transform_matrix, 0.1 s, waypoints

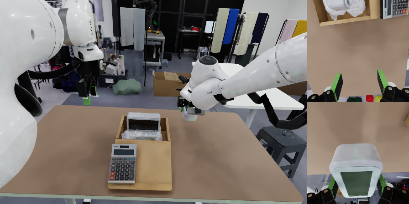R 689 -208 109, 40 0 -91, -1 100 -1, 74. L 503 242 253, 0 0 -100, -100 2 0, 72. Camera -104 6 588, 87 -2 -48, 0 -100 5
right matrix: -0.914 -0.006 0.405 0.689 -0.008 1.000 -0.004 -0.208 -0.405 -0.007 -0.914 0.109; gripper: 0.074
left matrix: -0.017 -1.000 0.002 0.503 -1.000 0.017 0.001 0.242 -0.001 -0.002 -1.000 0.253; gripper: 0.072

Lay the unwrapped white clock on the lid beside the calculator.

right matrix: -0.915 -0.022 0.404 0.688 -0.022 1.000 0.005 -0.209 -0.404 -0.004 -0.915 0.114; gripper: 0.034
left matrix: -0.016 -1.000 0.001 0.502 -1.000 0.016 0.000 0.242 0.000 -0.001 -1.000 0.253
